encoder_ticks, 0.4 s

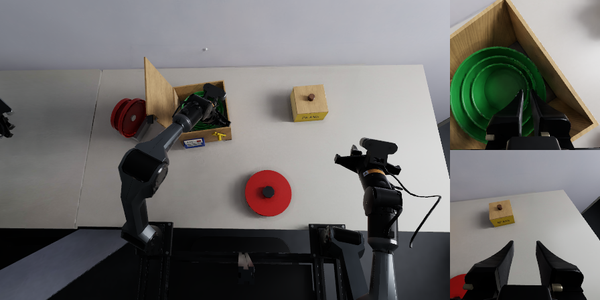R joints -11 46 -35 -1 35 2, 244 -351 253, 74 -16 -65, -21 -98 1, 36. L joints -26 119 -86 4 40 -3, 429 98 102, 35 -12 -93, -44 -90 -5, 11. Camera -1 1 1031, 30 5 -95, 1 -100 -5
1922,2571,1649,2031,2448,2068,36,1749,3403,1066,2095,2502,2008,11

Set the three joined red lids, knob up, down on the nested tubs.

1922,2571,1649,2031,2448,2068,37,1662,3308,1042,2160,2576,1936,32
